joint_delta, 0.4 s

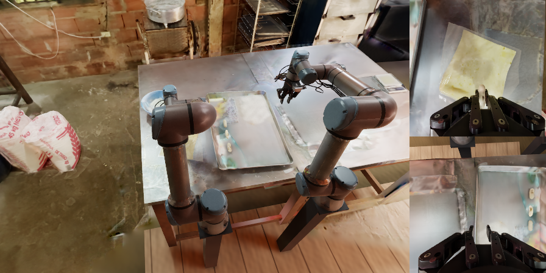R joints 83 -84 98 -103 -90 -2, 536 -241 234, 0 1 -100, 8 100 1, 36. L joints 89 -66 102 -125 -90 -5, 588 431 66, -1 0 -100, -7 100 0, 17. Camera -418 432 1167, 63 -12 -76, -19 -98 0

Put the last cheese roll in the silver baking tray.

R500500500500500500501 L498499496502500499483
